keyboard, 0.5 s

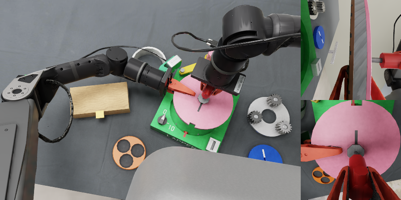R 143 552 208, 0 100 -2, 90 -1 -44, 22. L 110 630 224, 90 0 -43, 1 -100 1, 12. Camera 787, 0 95 32, 100 0 0

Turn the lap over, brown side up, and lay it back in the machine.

R> d1 r8 w1 x12 L> x12
